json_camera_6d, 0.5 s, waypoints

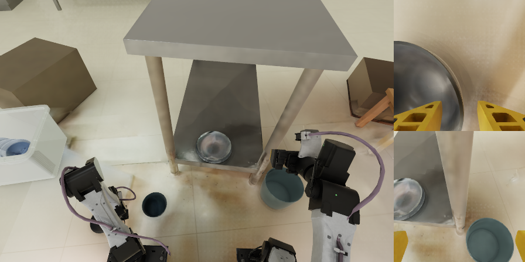R 307 71 638, 3 -30 95, 100 4 -2, 94. L -389 404 945, -38 46 80, 90 -2 44, 29. Camera 1036, 0 -62 -79
{"right": {"position": [0.307, 0.071, 0.638], "rotation": [0.029, -0.955, -0.296, 0.999, 0.036, -0.019], "gripper": 0.094}, "left": {"position": [-0.389, 0.404, 0.945], "rotation": [-0.220, -0.887, 0.406, 0.897, -0.021, 0.442], "gripper": 0.029}}

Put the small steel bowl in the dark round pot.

{"right": {"position": [0.307, 0.071, 0.638], "rotation": [0.029, -0.954, -0.297, 0.999, 0.036, -0.019], "gripper": 0.094}, "left": {"position": [-0.390, 0.403, 0.946], "rotation": [-0.220, -0.887, 0.406, 0.897, -0.021, 0.442], "gripper": 0.000}}
